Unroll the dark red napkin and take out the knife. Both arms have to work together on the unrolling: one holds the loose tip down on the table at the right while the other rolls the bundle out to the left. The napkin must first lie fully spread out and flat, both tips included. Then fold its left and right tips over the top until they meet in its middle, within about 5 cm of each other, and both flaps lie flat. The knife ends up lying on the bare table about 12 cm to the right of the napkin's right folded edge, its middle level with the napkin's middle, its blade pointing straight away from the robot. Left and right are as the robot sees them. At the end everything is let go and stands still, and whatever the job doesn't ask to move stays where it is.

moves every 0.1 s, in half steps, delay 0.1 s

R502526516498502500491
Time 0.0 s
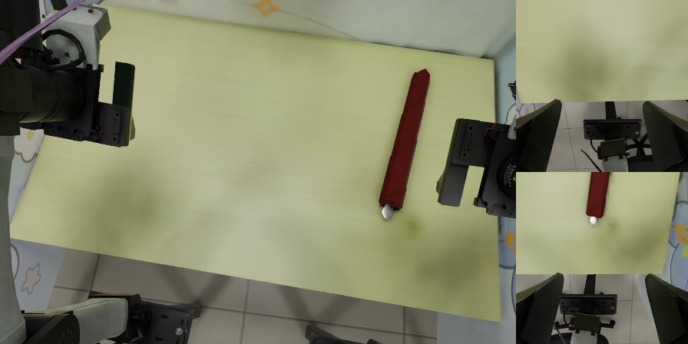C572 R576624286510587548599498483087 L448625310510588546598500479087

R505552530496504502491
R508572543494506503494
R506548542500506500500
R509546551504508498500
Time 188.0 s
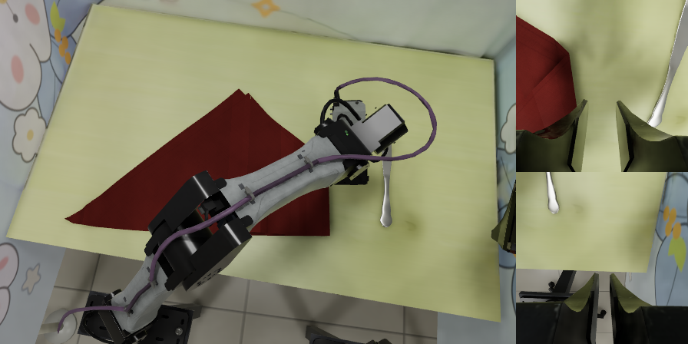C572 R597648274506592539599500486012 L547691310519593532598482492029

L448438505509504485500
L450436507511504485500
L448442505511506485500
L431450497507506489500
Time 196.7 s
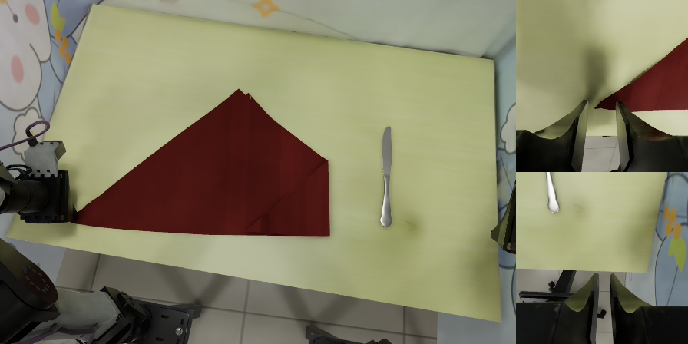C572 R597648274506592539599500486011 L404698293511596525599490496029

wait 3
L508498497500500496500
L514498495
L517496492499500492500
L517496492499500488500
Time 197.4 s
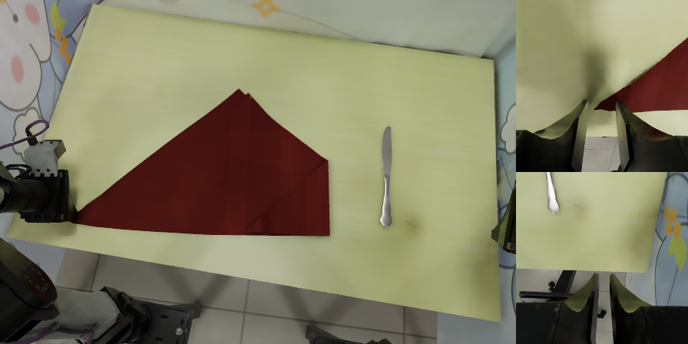C572 R597648274506592539599500486011 L404698294512596525599489495029

L519492490498498484500
L519486492498500480500
L517486492498498478500
L519488492496498476500
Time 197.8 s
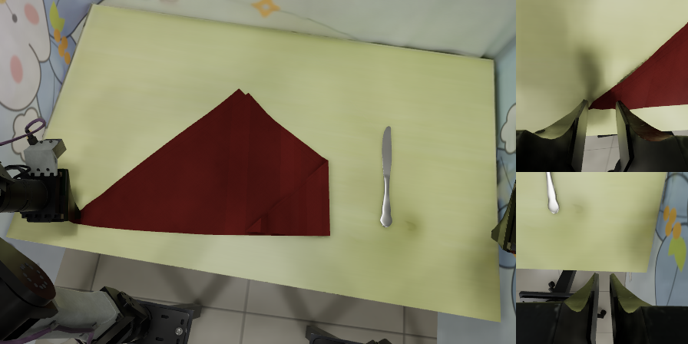C572 R597648274506592539599500486011 L406697294518595525598483495029

L521496490496500478500
L523500490496500478500
L523504488496500482500
L521506488496498484500
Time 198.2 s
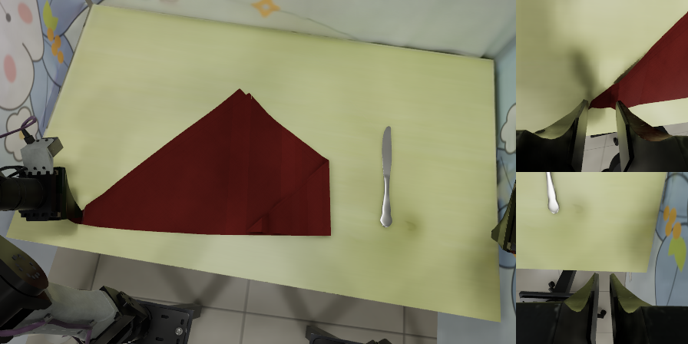C572 R597648274506592539599500486011 L407697294526593524596474495029

L515504490497498490500
L513502491497498492500
L511500491497498494500
L511500489497498494500
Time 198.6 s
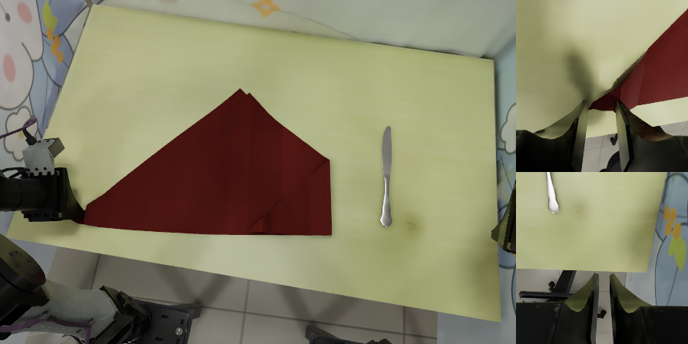C572 R597648274506592539599500486011 L408697294529593524596471495029

L509500489497498494500
L511500489497498494500
L509500489497498494500
L509500491
L507502493
L505502493
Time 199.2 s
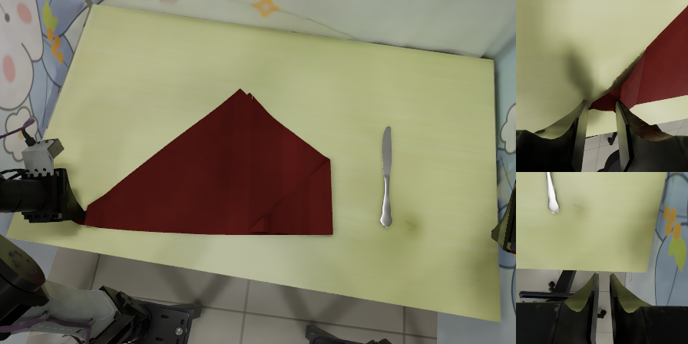C572 R597648274506592539599500486011 L409697293531592524595469496029

L504502496
L504502496
L504502496
L502502498
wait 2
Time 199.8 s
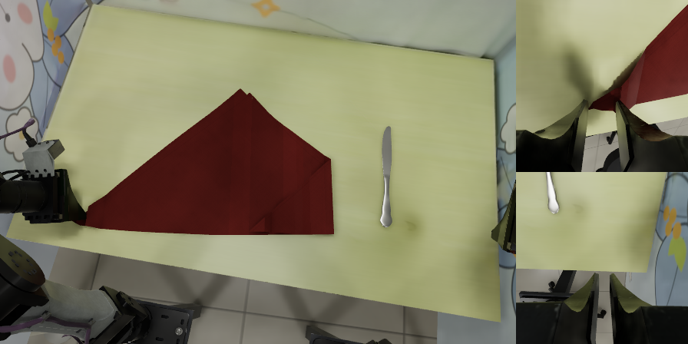C572 R597648274506592539599500486011 L409697293531592524595469496029

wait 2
L502494500500500516500
L504484500501500532500
L500474502503500548500
L495466511504500560500
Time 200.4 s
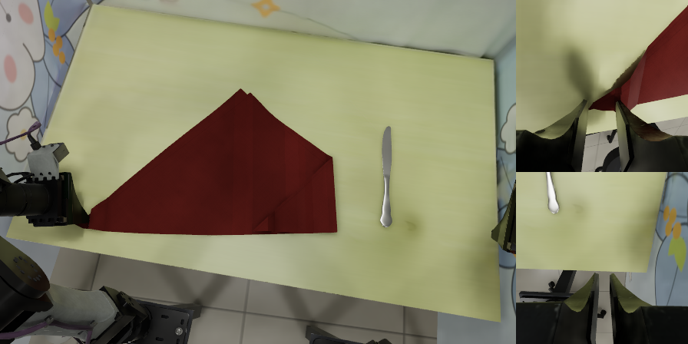C572 R597648274506592539599500486011 L412697291528593522596472495029

L480470520509496567500
L474478519509492569500
L468484519509490553500
L462482522510488539500
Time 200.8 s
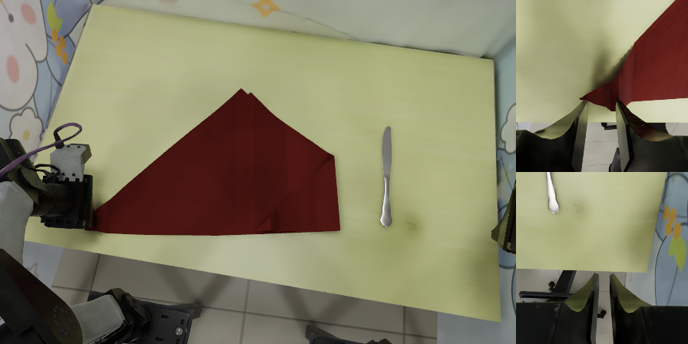C572 R597648274506592539599500486011 L416695289507598521599495491029

L459482528511488527500
L465482528510492523500
L470482525512494519500
L473482527512494517500
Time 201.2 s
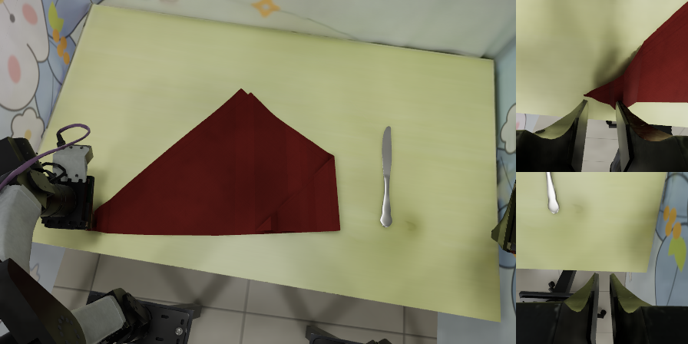C572 R597648274506592539599500486011 L414695289499598520600502493029

L478484524512496515500
L486486520509498511500
L491490513505500508500
L495494507
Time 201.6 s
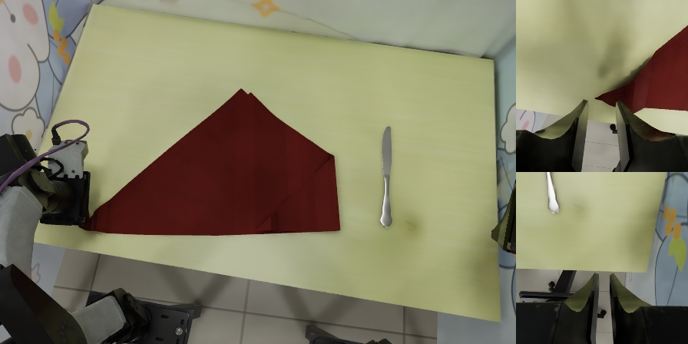C572 R597648274506592539599500486011 L412693292493597524600509495029

hold
hold
hold
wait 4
L505502487502494496515
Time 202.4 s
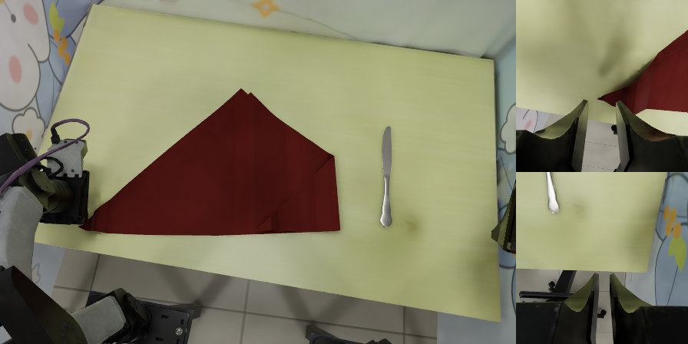C572 R597648274506592539599500486011 L411693292491597525599510496029

L509506475500490496515
L511508467499488494509
L513520467497490494500
L511530469495492494500
